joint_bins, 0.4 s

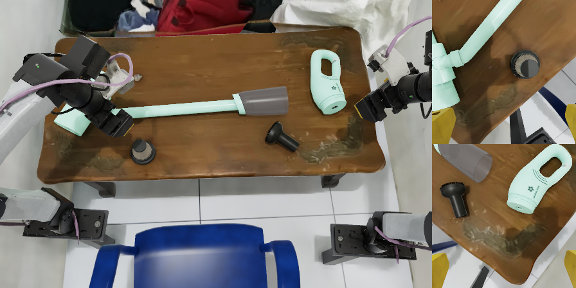R joints 0 77 84 -73 -21 -38, 288 -340 256, 36 36 -86, 69 -73 -1, 92. L joints -28 76 78 -76 3 9, 227 268 211, 20 -17 -97, -61 -79 1, 93. Camera -167 -9 1015, 38 3 -92, 6 -100 0

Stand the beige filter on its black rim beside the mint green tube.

128 128 128 128 128 128 251 129 127 127 129 130 129 253
